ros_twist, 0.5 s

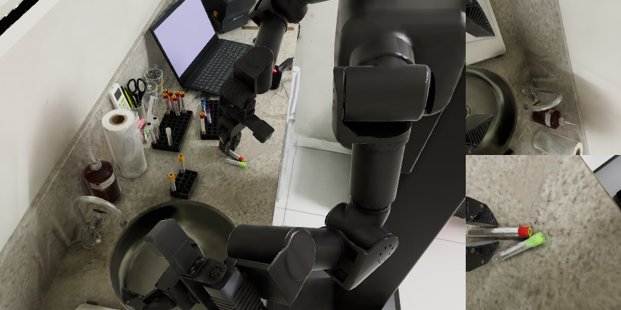R 316 -94 19, 14 -8 -99, 53 85 1, 23. L 376 442 241, 76 -31 -58, -38 -92 -1, 103. Camera 145 741 932, 12 -66 -74, -98 -18 0

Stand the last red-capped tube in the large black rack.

right_twist: {linear: {x: 0.000, y: 0.002, z: 0.001}, angular: {x: 0.01, y: 0.01, z: 0.00}}
right_gripper: {position: 0.000}
left_twist: {linear: {x: 0.000, y: 0.000, z: 0.000}, angular: {x: 0.00, y: 0.00, z: 0.00}}
left_gripper: {position: 0.103}
